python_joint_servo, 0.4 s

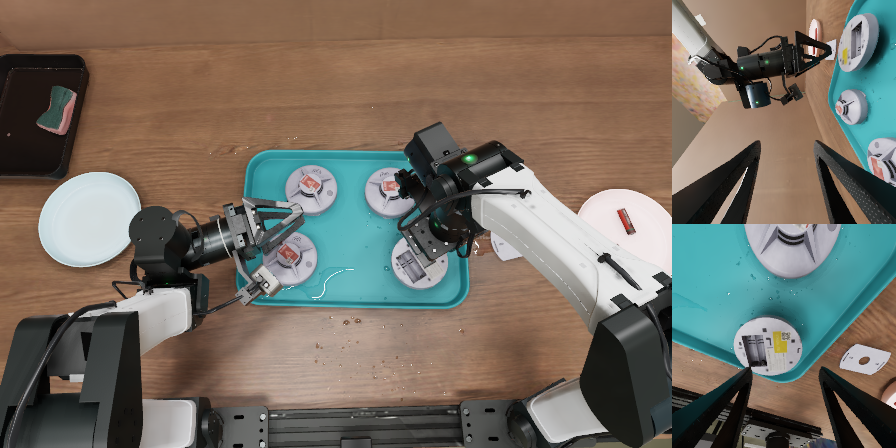R joints 25 99 71 -64 0 -4, 275 -125 96, -3 -2 -100, 48 -88 0, 68. L joints 0 92 22 68 73 100, 294 94 189, 30 -95 0, 12 4 -99, 54. Camera 63 35 809, 33 0 -94, -3 -100 -1
right.servo_j([0.431, 1.734, 1.245, -1.124, 0.005, -0.065])
right.gripper.move(0.068)
left.servo_j([0.008, 1.612, 0.377, 1.194, 1.276, 1.744])
left.gripper.move(0.054)

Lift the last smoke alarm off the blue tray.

right.servo_j([0.422, 1.706, 1.217, -1.109, -0.009, -0.114])
right.gripper.move(0.069)
left.gripper.move(0.055)
